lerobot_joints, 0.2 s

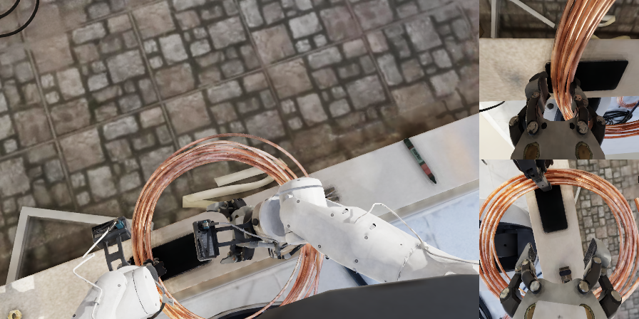R joints -54 -78 23 -57 -84 -37 16, 328 67 75, 2 63 -78, 100 4 5, 103. L joints 85 -67 -54 -78 44 33 -37, 288 227 24, 26 0 -97, 22 -97 6, 40. Camera 190 45 1203, 25 -4 -97, -14 -99 0
{"right_j1.pos": -54.5, "right_j2.pos": -77.6, "right_j3.pos": 22.8, "right_j4.pos": -57.3, "right_j5.pos": -83.6, "right_j6.pos": -36.6, "right_j7.pos": 15.6, "right_grip.pos": 85, "left_j1.pos": 85.4, "left_j2.pos": -67.2, "left_j3.pos": -54.1, "left_j4.pos": -78.3, "left_j5.pos": 43.9, "left_j6.pos": 33.4, "left_j7.pos": -37.5, "left_grip.pos": 33}

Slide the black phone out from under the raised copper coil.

{"right_j1.pos": -54.2, "right_j2.pos": -78.3, "right_j3.pos": 22.6, "right_j4.pos": -56.2, "right_j5.pos": -83.9, "right_j6.pos": -36.4, "right_j7.pos": 15.2, "right_grip.pos": 84, "left_j1.pos": 85.1, "left_j2.pos": -67.2, "left_j3.pos": -54.0, "left_j4.pos": -78.6, "left_j5.pos": 44.0, "left_j6.pos": 33.6, "left_j7.pos": -37.9, "left_grip.pos": 0}
